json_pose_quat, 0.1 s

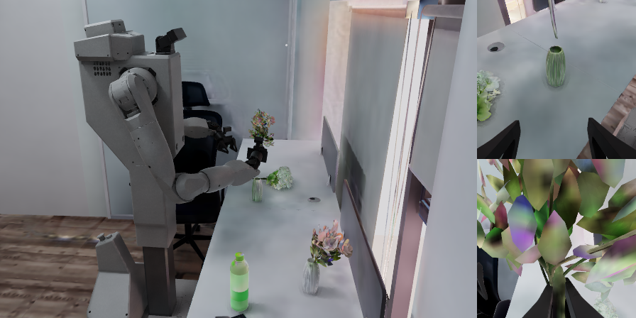R 487 299 299, 16 96 23, 98 -13 -14, 9. L 317 461 213, 61 -68 -41, -75 -67 1, 58. Camera 571 -1757 980, -9 93 -34, 100 10 0
{"right": {"position": [0.487, 0.299, 0.299], "rotation": [0.548, -0.502, -0.365, -0.561], "gripper": 0.009}, "left": {"position": [0.317, 0.461, 0.213], "rotation": [0.226, 0.766, -0.341, 0.496], "gripper": 0.058}}

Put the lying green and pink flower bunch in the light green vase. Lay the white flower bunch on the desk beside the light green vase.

{"right": {"gripper": 0.000}, "left": {"position": [0.319, 0.462, 0.214], "rotation": [0.226, 0.767, -0.341, 0.494], "gripper": 0.060}}
